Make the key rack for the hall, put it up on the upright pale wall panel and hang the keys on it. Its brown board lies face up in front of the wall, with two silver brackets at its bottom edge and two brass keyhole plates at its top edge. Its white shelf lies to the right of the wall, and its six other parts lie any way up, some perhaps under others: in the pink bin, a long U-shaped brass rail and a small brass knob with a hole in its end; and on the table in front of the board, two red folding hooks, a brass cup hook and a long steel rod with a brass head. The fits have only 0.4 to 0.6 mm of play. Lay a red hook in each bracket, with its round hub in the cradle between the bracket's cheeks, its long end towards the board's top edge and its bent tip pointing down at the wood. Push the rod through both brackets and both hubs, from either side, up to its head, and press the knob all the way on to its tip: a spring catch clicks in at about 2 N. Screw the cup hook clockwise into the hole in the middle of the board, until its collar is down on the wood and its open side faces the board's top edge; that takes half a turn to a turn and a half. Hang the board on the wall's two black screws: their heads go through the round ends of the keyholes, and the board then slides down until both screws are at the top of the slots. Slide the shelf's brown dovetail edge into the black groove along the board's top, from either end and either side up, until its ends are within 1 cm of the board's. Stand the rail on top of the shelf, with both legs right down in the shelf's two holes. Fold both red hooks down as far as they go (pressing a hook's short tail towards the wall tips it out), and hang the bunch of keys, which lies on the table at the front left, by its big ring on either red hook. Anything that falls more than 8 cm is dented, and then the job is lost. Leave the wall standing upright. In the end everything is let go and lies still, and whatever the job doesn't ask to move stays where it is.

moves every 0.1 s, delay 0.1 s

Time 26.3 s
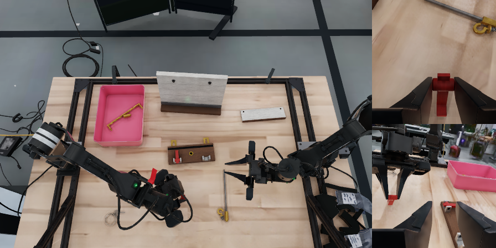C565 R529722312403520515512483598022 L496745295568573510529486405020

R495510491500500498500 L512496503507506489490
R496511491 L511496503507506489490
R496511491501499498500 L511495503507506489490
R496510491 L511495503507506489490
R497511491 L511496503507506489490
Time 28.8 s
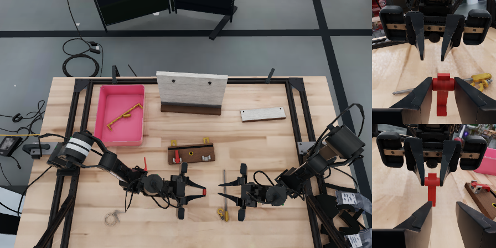C565 R525740299404525515510479597022 L514740298598518496493518402020

R500504498 L505498501502502496490
R500504498 L504497501502502496490
R500504498 L504498500502503497490
R500503498 L503498500502502498490
L502498500
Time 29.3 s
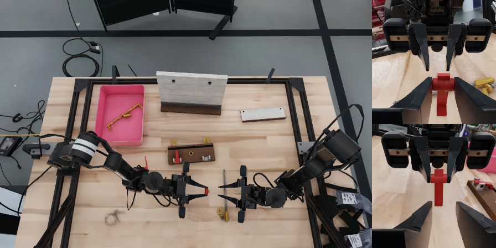C565 R525742298404525515510479597022 L516740299599513492490522403020

hold
hold
hold
R496502500
R493503500501500500500
R491502500
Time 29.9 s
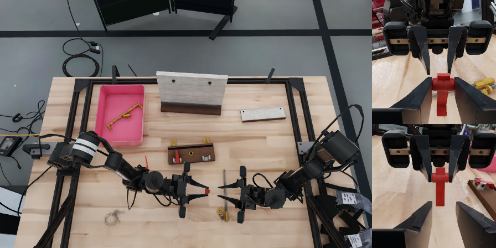C565 R524742298404525515510480597022 L516739299599512492490522403020

R492502500
R493503501
R494503500501500500500
R494502500
R496501500
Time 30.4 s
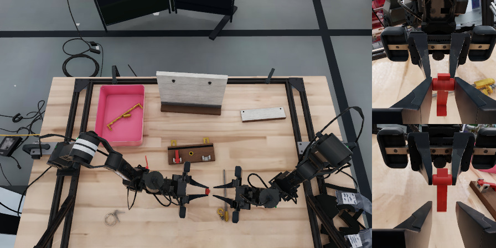C565 R521744298405525516510478597022 L516739299599512492490522403020

R496501500
R495501500
R495501500
R495501500
R496501501
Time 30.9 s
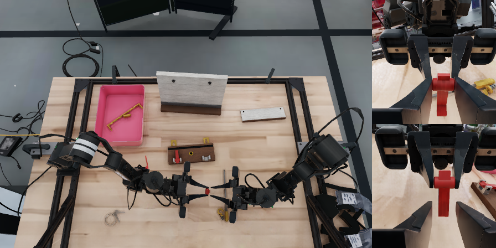C565 R519744299405525516510478597022 L516739299599512492490522403020

R496500500
R496501500
R496501501
R495501501
R495501500
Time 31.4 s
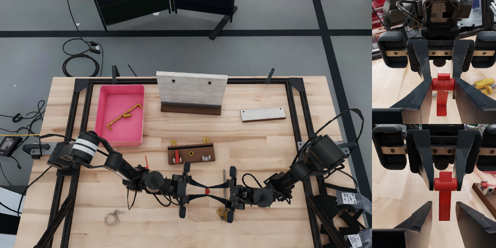C565 R517745299405525516510478597022 L516739299599512492490522403020

R495501500
R498501500
hold
R500500500501500500478
R500500500501500500478
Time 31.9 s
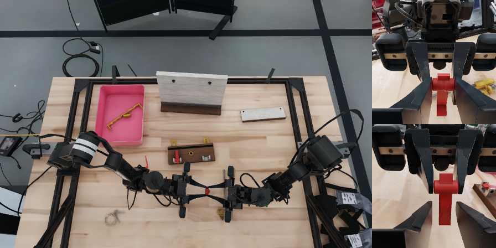C565 R515745299405525516510478597011 L516739299599512492490522403020

R500500500500500500489
R500500500500500500490
R500500500500500500490
R500500500500500500490
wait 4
L499500500499500500514
L499501500500500500513
L500500500500500500512
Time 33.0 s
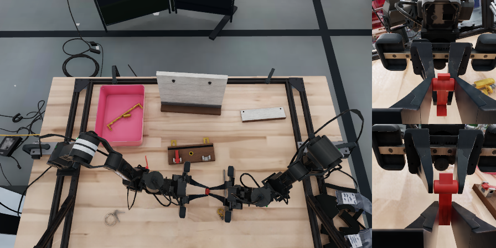C565 R515745299405525516510478597010 L516739299599512492490522403030

hold
hold
hold
hold
L494500500
L488500501
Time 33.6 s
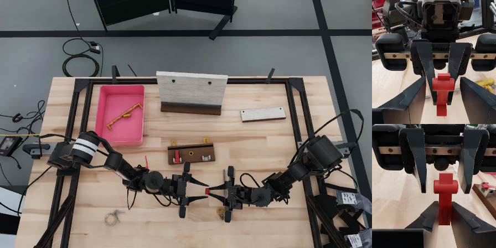C565 R515745299405525516510478597010 L515739299599513492490522403032

L491500501
L492500500
L492500501
L491500501
L494500501
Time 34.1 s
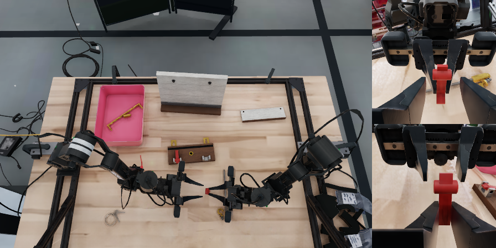C565 R515745299405525516510478597010 L511739299599512492490522403032

L496499500
L495499500
L495500500
L494501500
L495500501
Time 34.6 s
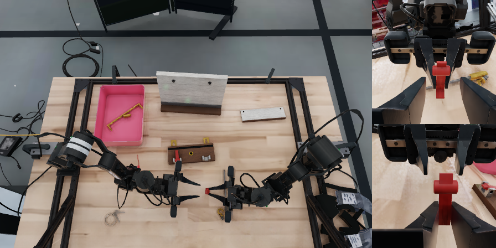C565 R515745299405525516510478597011 L508739299599512492490522403032

L496499501
L498500501
hold
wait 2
R500500502502499499490 L496498505496498502493
R500500503503497497490 L493496509493496504493
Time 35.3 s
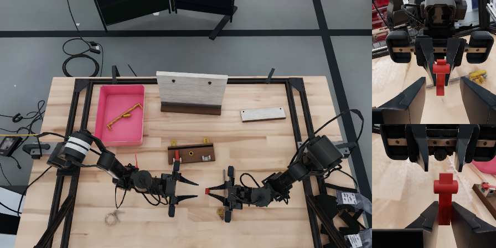C565 R516745299405525516510477597011 L507738300599513493490521403030

R500500504503496496490 L491495511491494505494
R500500503502497497490 L493496509493495504500
R500500503503497497490 L493496508493496505500
R500500504503496496490 L492496510492495505500
R500500504503496496490 L491495511491494505500
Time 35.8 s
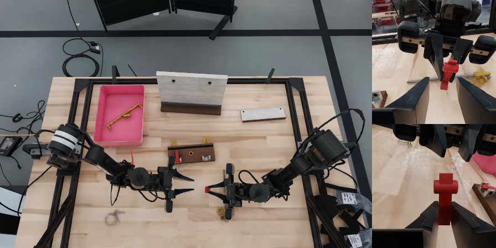C565 R515745301406531511502472596011 L503736304598521500498507400025

R500500503502497497490 L492496510492495504500
R500500504503497497490 L492496509493495504500
R500500504504496496490 L492496510492495505500
R500500504504496496490 L491496511491494505500
R500500503502497497490 L493496509492495504500
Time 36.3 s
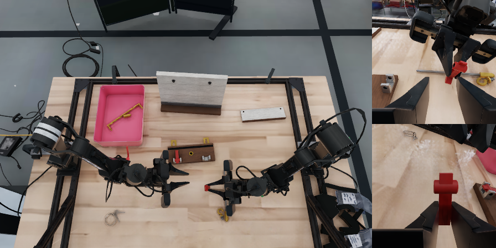C565 R515745303407537507494467594011 L499733310596528506509492401025

R500500503502497497490 L492497509492495503500
R500500504503496496490 L491497510492494503500
R500500505504495495490 L490498512491492504500
R500500503503497497490 L493499509493494503500
R500500503502497497490 L493499509493494503500
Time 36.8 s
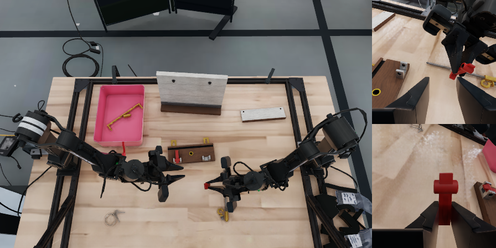C565 R515746305410543504486463592011 L494732314593535512520479404025

R500499504502496496490 L492499510492493503500
R500500505503496495490 L490499512491491503500
R500500502503497497490 L493500508494494502500
R499499503503497498490 L493499508493494501500
R500499504503496497490 L492499509492492502500
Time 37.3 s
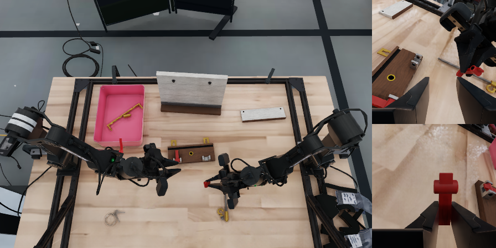C565 R516746307412548501479461590011 L491731318590540518531470410025

R500500505503495495490 L490500511490490502500
R500500502502497497490 L494500508494494501500
R499499502502497497490 L495500508494494501500
R500499504503497497490 L492500510492492502500
R500500506504496496490 L491500511491490502500
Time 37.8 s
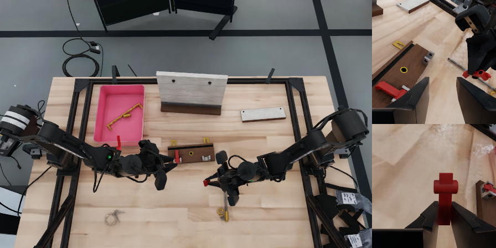C565 R516746309416554498471458586011 L487731323586545525545459421025

R500500505504495495490 L490500512491490501500
R500499505504495495490 L491500512491490501500
R499499505504496496490 L491501511490490501500
R500499505504495496490 L491501511491489502500
R500500505504495495490 L490500511491489501500
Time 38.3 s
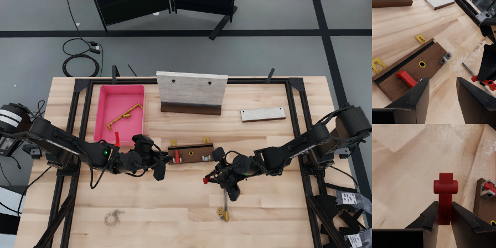C565 R516746311421561495461455580011 L482731329579552533559449438025

R500499505503495495490 L491500511491489501500
R500499505503496495490 L491502511491489501500
R500499505504496496490 L491501512491489501500
R499499505504495496490 L490501511491490501500
R499500504504495496490 L490501511491489501500
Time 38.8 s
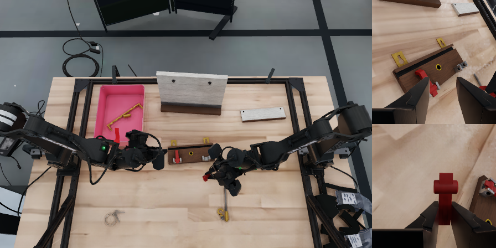C565 R516746313427568493450454574011 L477732334571559539570442459025

R500500505504495495490 L491501511491489501500
R500500505504495495490 L491502511491490501500
R500499505503496495490 L491501511491490501500
R500499505504496496490 L491500511491489501500
R500500505504496496490 L491501510491489501500
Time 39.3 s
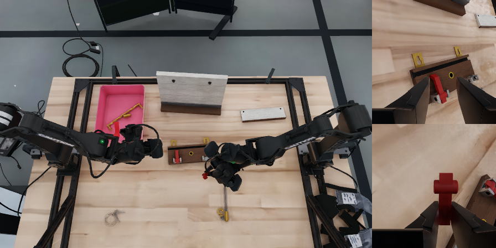C565 R516746316433574492441455567011 L472732340562566542577439482025

R500500505504495495490 L491501510491489501500
R500499505503495495490 L490501510491490501500
R500500505503495495490 L491501511491490501500
R500500505504495496490 L491502511491489501500
R500500506504496495490 L491501511490489501500
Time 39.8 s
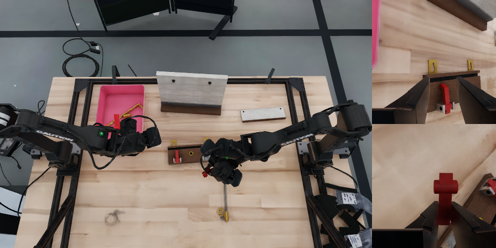C565 R516746318440580491432456559011 L467733345552574542580440506025

R500500505504496495490 L491501510491490501500
R500500505504495496490 L491501510491490501500
R500500505504495496490 L490501511491489501500
R500500505503496495490 L491501511491489501500
R500499505504496495490 L491500510491489501500
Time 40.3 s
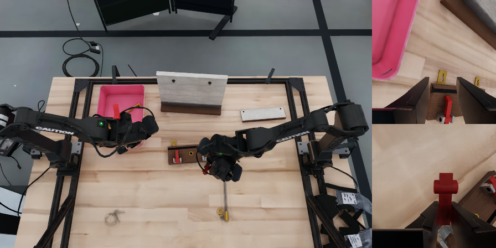C565 R516746321448585492424458550011 L462733350543581540577444531025

R500500506504495495490 L490501510491489501500
R500500505504495496490 L491502510491490501500
R500500505504495496490 L491502510491489501500
R500500506504495495490 L491502510491489501500
R500501506504496495490 L491502510492490501500
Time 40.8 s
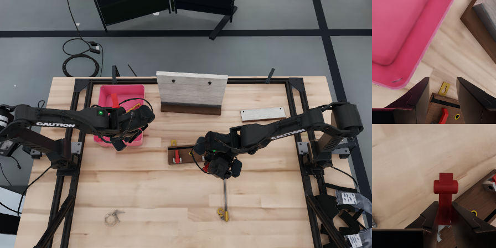C565 R516746323456589493417462541011 L457734355534587534570452553025

R500500506504496495490 L491502510492489501500
R500500505504496495490 L491502511491488501500
R500500505503496495490 L491503510491489501500
R500500505503495496490 L491503510492489501500
R500499506504495496490 L491503510492489501500
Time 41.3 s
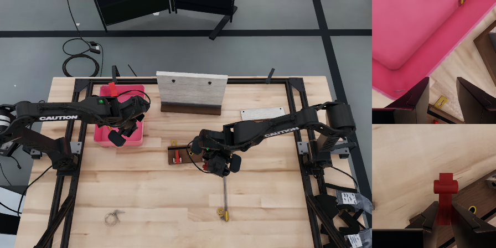C565 R516746326464593496411467532011 L453735360527592528559462571025

R500500505504495495490 L491503509492489502500
R499500505504496495490 L491504510492488501500
R500500505504495495490 L491504511493487501500
R500500505504496496490 L492504510493488501500
R500500505504495495490 L491505509493488502500
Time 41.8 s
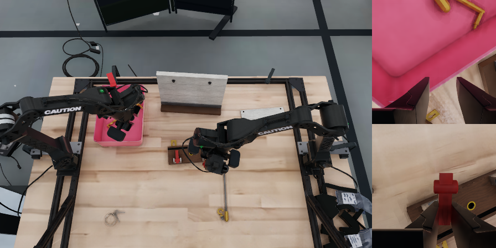C565 R516745328472596499406473522011 L448737365519596521542473587025

R500500505504495495490 L491505509493488501500
R500499506504496496490 L492505510494488501500
R501500506504495495490 L492505510494488501500
R500500508505494493490 L492505510494487502500
R500500508506493492490 L491506510494487502500
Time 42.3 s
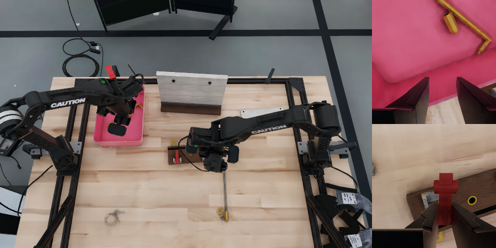C565 R516745331481598504403481512011 L444739369513598514523484596025

R500500508506493493490 L492507509495488502500
R500500505503496496490 L495505505497492501500
R501500505503497496490 L496504505497493501500
R500500505504496496490 L495505506496492501500
R500499505504496496490 L494505506496492501500
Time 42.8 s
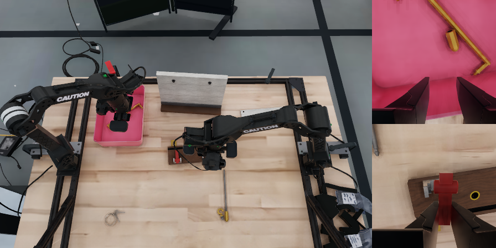C565 R516745335489599510401489502011 L441742373509599509508490599025

R500500505503496496490 L495504506497492501500
R499500505503496496490 L496503505498492501500
R500500505503496496490 L496503505498493501500
R500500503503497497490 L496504504497494501500
R500501503502498498490 L497503504497495501500
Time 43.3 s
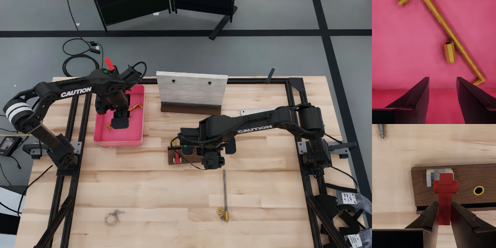C565 R516745337495599514400496495011 L439744375506600506495495600025

R500502503501498498490 L497503504498495501500
R500503502 L497502503498495501500
R500503501501499498490 L498502503498496500500
R500502501 L497503503498496500500
R500502502502499499490 L497503502499496501500
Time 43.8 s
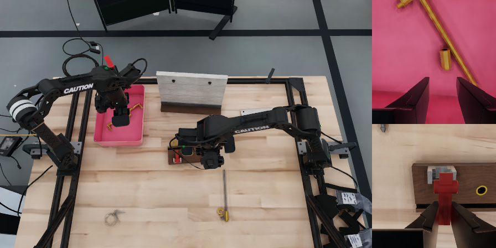C565 R516746338497599516400498493011 L437745377504600502488498599025

R500502501 L498502502499496501500
R501503500 L498502503498496500500
R500503500 L497502504498495500500
R500503501 L498502503498495501500
R500503500 L498502503498496501500
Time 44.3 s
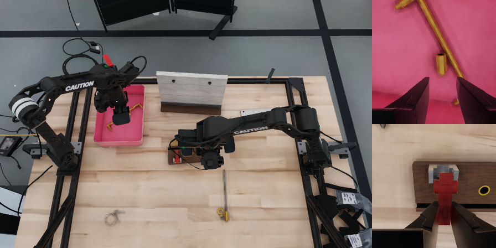C565 R516747338497599517400499492011 L436746379503600501480500598025

R500502500 L498503503498496501500
L498502502
hold
hold
hold
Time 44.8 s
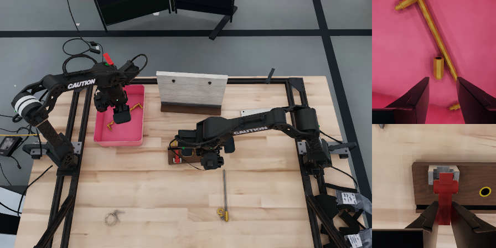C565 R516748338498599517400499492011 L436747379502600499476501597025

R500503500
R500504500499500499490
R501506499
R501504500
R500504500
R500504499
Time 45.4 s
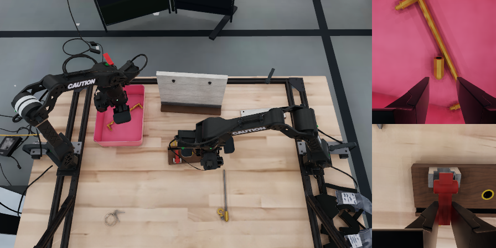C565 R516750338498599516400500492011 L436747379502600499476502597025

R501505500
R501506500
R500506500
R500505499
R500505499
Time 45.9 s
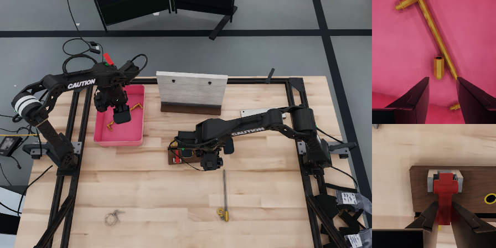C565 R516752338498599516400500492011 L436747379502600499476502597025

R500505500
R500505500
R501503500
R501501500
hold
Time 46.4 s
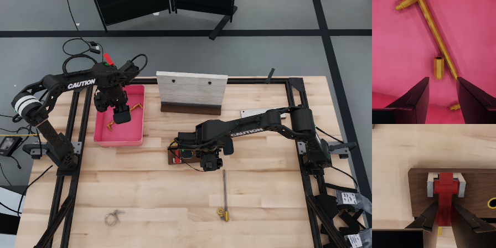C565 R517754338499599516400500492011 L436747379502600499476502597025

hold
hold
R500500500499500499514
R500500499499500499511
R500500500500500500509
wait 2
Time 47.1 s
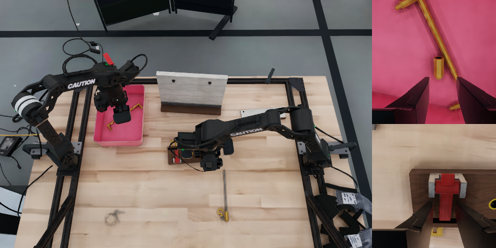C565 R517754338499599515400500492021 L436747379502600499476502597025

hold
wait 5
R501488498500502500500
R501476496500503500500
R502479493500511501500
R503489490501517501500
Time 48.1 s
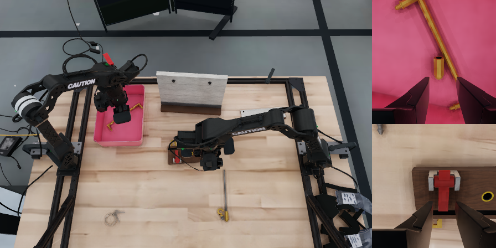C565 R517747336500599516400500497021 L436747379502600499476502597025

R504497489501521501500
R503499489501520502500
R504501489501520502500
R504501489501520502500
R504500489502520502500
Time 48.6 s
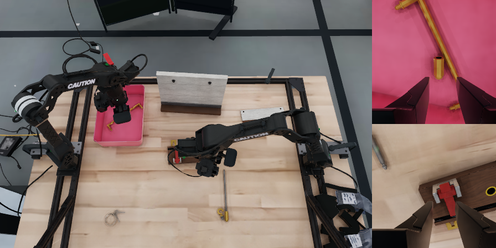C565 R518747331502598518405496532021 L436747379502600499476502597025

R504500489502520502500
R505501489502520502500
R504502489502520502500
R504502490502521502500
R504501489502520503500
